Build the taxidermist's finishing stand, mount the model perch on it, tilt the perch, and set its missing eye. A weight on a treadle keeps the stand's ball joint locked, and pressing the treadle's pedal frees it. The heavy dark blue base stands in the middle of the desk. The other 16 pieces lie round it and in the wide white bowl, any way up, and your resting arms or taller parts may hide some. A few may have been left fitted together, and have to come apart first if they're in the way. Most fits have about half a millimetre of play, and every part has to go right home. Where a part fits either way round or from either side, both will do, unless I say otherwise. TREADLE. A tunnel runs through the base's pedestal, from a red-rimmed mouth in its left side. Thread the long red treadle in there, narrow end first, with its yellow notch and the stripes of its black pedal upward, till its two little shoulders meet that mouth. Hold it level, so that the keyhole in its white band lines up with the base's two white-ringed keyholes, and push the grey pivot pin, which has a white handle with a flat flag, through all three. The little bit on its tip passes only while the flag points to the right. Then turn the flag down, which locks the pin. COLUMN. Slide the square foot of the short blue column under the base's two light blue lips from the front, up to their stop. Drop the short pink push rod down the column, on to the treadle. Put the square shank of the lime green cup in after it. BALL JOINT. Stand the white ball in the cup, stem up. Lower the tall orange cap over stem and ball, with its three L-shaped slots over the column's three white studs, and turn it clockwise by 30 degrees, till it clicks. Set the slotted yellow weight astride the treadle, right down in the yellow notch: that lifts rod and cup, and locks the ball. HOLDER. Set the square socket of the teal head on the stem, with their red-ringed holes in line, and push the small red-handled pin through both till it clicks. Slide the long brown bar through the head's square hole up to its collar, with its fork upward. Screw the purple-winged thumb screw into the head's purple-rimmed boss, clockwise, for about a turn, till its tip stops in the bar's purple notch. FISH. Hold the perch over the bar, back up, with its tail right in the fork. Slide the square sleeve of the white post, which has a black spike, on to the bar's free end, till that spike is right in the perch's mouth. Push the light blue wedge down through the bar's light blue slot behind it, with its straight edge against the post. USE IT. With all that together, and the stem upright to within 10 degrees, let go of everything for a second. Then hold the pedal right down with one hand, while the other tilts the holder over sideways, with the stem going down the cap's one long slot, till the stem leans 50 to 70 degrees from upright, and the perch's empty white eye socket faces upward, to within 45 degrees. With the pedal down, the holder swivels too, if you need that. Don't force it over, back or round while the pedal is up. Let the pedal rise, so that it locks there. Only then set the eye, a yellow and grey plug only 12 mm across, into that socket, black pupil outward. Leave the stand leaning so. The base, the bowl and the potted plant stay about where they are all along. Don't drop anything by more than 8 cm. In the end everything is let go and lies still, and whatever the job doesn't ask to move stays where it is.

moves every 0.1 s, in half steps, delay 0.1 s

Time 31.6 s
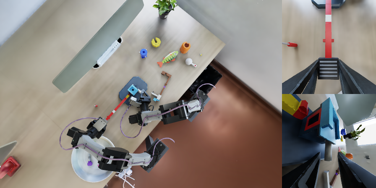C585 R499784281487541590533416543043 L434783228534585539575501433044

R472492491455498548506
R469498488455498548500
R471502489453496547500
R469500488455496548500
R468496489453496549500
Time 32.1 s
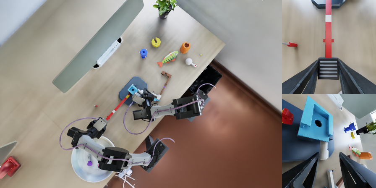C585 R500784281477559577551440561048 L434783228534585539575501433044

R465492486454496551500
R462490486454496551500
R461488485454496551500
R461488485454496554500
R462486486454496554500
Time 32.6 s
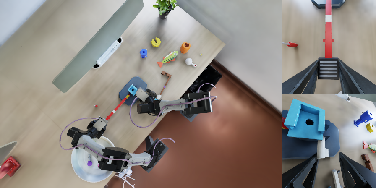C585 R501786281463571560562470573049 L434783228534585539575501433044

R461482487454496554500
R461480487454496554500
R462478489456498555500
R464476490457498557500
R465474492459500555500
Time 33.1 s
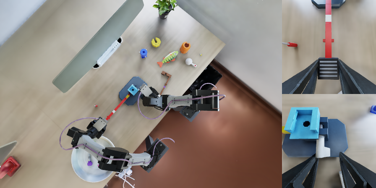C585 R500788280446574540565506576049 L434783228534585539575501433044

R465472495459500555500
R466470496469500543500
R469468499483500532500
R472470499491500522500
R476470498497500520500
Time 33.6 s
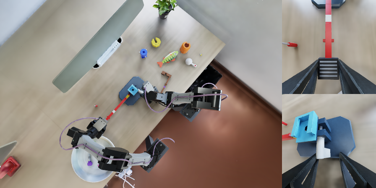C585 R499788279435571528563530571049 L434783228534585539575501433044

R476472498498498518500
R477472499499498517500
R477472499501498516500
R482476501501500513500
R487482501501500510500
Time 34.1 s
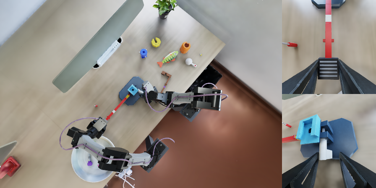C585 R497786279432568527562533571049 L434783228534585539575501433044

R493490501
R497496500
hold
hold
hold
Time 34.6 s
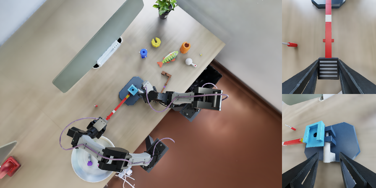C585 R496784279429565527560535571049 L434783228534585539575501433044

R501504499494502508495
R501506499489504518495
R499506499485506525500
R493504498483508529500
R487502498482508533500
R487498498482508536500
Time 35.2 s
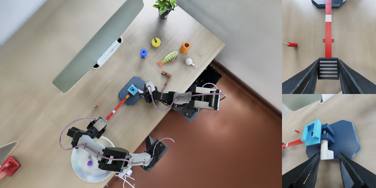C585 R497786279423559525558548566045 L434783228534585539575501433044

R486492500486506529500
R486490500492502521500
R489492500497500511500
R493498501
R497506500
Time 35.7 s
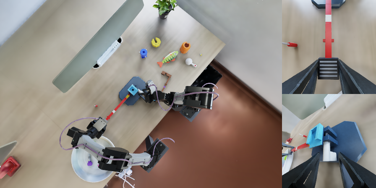C585 R496784279417550524553558562045 L434783228534585539575501433044

R500510500
R503512500
R500508500
hold
hold
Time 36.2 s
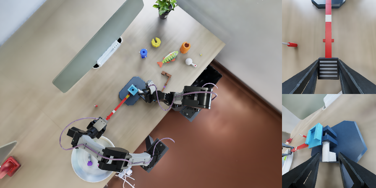C585 R496785279417550524553558562045 L434783228534585539575501433044

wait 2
R500500500500500500495
R500500500500500500495
R500500500500500500490
R500500500500500500490
R500500500500500500490
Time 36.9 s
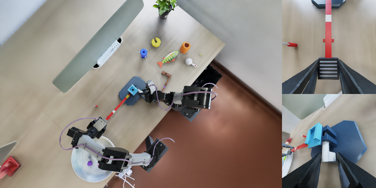C585 R496785279417550524553558562032 L434783228534585539575501433044

R500500500500500500490
R500498500500500500490
R500500500500500500495
R500500500500500500495
R500500500500500500495
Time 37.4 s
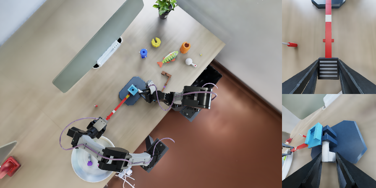C585 R496785279417550524553558562031 L434783228534585539575501433044

R500500500500500500505
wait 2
R500500500507500490500
R500502500515498481500
R501502499524498472500
R501504501529498467500
R503506503535498462500
R504504504540498460500
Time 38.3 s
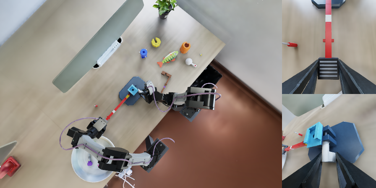C585 R496785279422556529558547566031 L434783228534585539575501433044

R505504506542498458500
R507502507544498456500
R507502507545500455500
R508500509545500455500
R508500509545498455500
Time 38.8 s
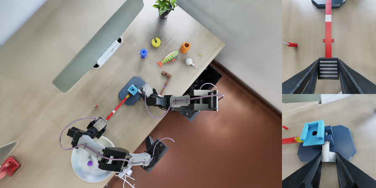C585 R496785280437563545566513574031 L434783228534585539575501433044

R508500509547498456500
R508500509547498456500
R508500509547500456500
R508498509547500456500
R508498509545500458500
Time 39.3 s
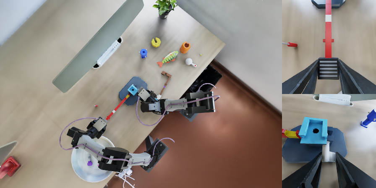C585 R497784280452562562564478573031 L434783228534585539575501433044

R507498507532498467500
R505500506521498478500
R504500504510498485500
R504502502507498490500
R504502502507498490500
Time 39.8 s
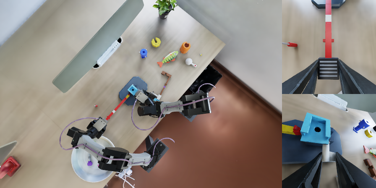C585 R497784280457560568561463570031 L434783228534585539575501433044

R503502500506498492500
R503502503504500493500
R504502502503500494500
hold
hold
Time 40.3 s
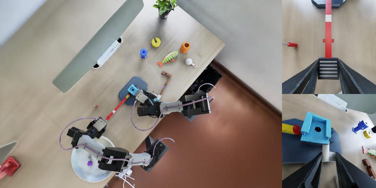C585 R497784280458559569560460570031 L434783228534585539575501433044

R507502496
R512502492
R514502492
R519502491
R523502489
R523502489
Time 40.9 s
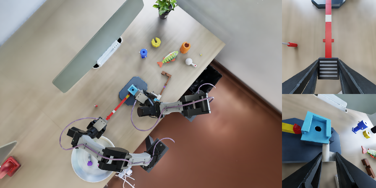C585 R498784280459559570559459569031 L434783228534585539575501433044

R526502487
R529502484
R527502485
R529502484
R530502483
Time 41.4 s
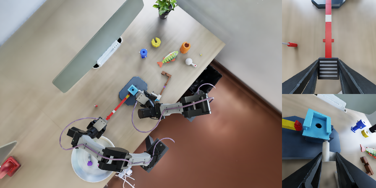C585 R499784279460558571560458568031 L434783228534585539575501433044

R530502483
R530502483
R533500480
R500500500500500500500
hold
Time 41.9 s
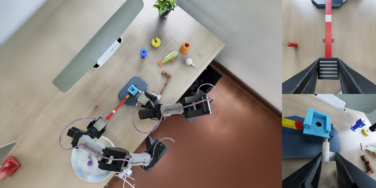C585 R500784278459558571561459568031 L434783228534585539575501433044

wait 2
R506500495497500500500
R510500490494500503500
R512502489494500503500
R516502485
R520502481
R520502481
R500500500500500500500
R500500500
hold
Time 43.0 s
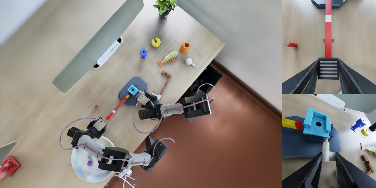C585 R500784278459557571561459568031 L434783228534585539575501433044

hold
R504504496500498497508
R507508496499496496500
R509506495
R512506492
R516506488
R519506485
R520506484
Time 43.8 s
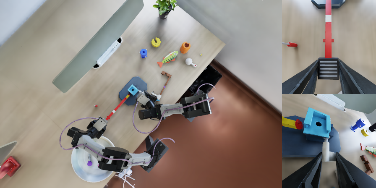C585 R500784278460557571561459568031 L434783228534585539575501433044

R523506481
R525506480
R525506480
R525504480494500500500
R526502478
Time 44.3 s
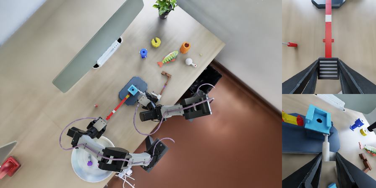C585 R502784276460557572560457567031 L434783228534585539575501433044

R522500482
R517498486
R515498489
R513496491
R512496492
